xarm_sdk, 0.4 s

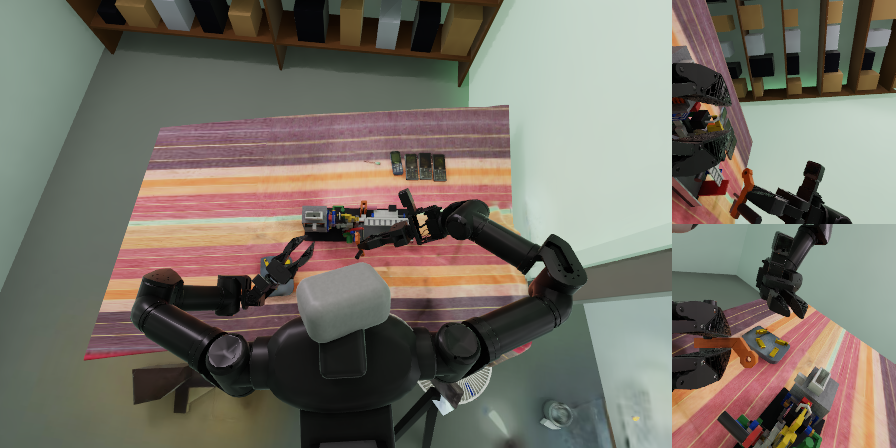R 315 -81 236, -9 87 -49, 55 -37 -75, 12. L 337 92 240, 70 -71 8, -71 -70 -7, 27. Camera 66 0 1286, 30 0 -96, -5 -100 -2
right.set_servo_cartesian([315.4, -81.4, 236.4, -123.3, -26.6, 22.1])
right.set_gripper_position(107)
left.set_servo_cartesian([337.2, 92.0, 240.2, -42.8, -84.0, 177.3])
left.set_gripper_position(252)

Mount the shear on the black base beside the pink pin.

right.set_servo_cartesian([326.7, -69.3, 245.9, -117.8, -26.2, 16.7])
right.set_gripper_position(0)
left.set_servo_cartesian([323.9, 88.9, 253.5, -36.1, -79.7, 168.1])
left.set_gripper_position(250)
